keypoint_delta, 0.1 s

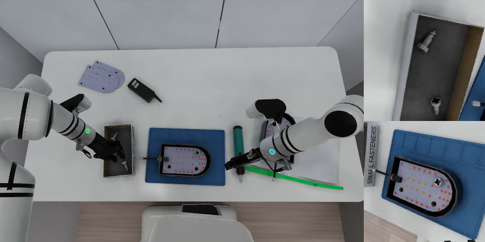R 123 689 71, -47 87 -17, 84 50 22, 22. L -230 753 106, 36 89 -28, 91 -28 30, 23. Camera 852, -3 96 29, 100 3 0

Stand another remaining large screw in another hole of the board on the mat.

R500500500496498499504502501 L495503502493502494501497494
